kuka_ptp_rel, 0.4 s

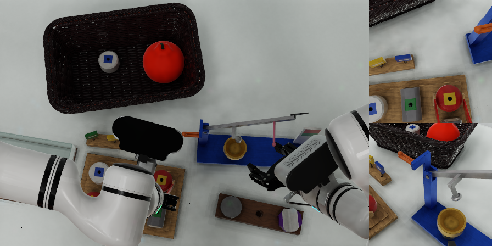R joints 98 111 -63 113 156 76 184, 312 -105 87, 49 41 -77, 63 -77 -1, 55. L joints -63 -92 -27 -114 -51 79 92, 240 96 106, 17 -4 -98, -26 -97 0, 43. Camera 93 41 1025, 29 0 -96, 1 -100 0

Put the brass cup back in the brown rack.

R: PTP_REL {A1 -0.11, A2 1.63, A3 3.40, A4 -11.90, A5 -1.21, A6 -8.95, A7 -0.95}
R: GRIP(56.1)
L: PTP_REL {A1 0.93, A2 -1.10, A3 -0.49, A4 0.35, A5 0.97, A6 1.22, A7 0.44}
L: GRIP(41.2)
